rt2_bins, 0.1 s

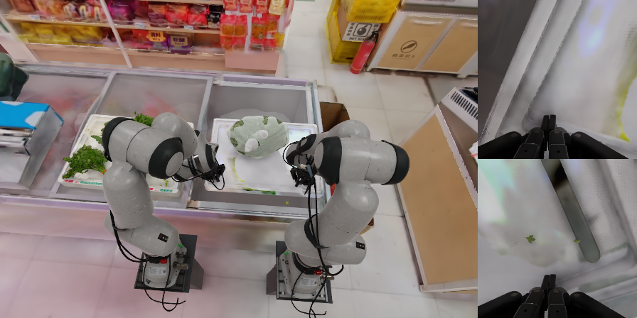R 361 -301 48, -17 16 -97, -46 -88 -6, 4. L 360 107 45, -9 -26 -96, 45 -87 19, 5. Camera -200 -21 1226, 50 2 -86, 7 -100 2

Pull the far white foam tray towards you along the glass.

0 122 129 128 128 129 128 201 121 128 128 128 128 128 240
